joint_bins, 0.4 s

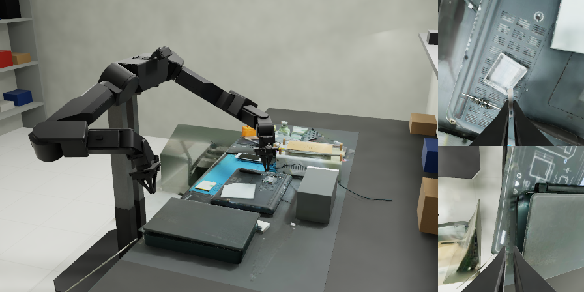R joints 28 64 -11 -125 -20 61 52, 213 -362 117, 28 2 -96, 96 6 29, 9. L joints 56 -18 -66 62 52 -29 -67, 533 52 81, 13 -25 -96, -93 -37 -3, 5. Camera 939 -1669 826, -32 88 -34, 94 34 0

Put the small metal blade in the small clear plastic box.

128 128 128 128 128 128 128 22 126 136 133 121 128 143 132 3
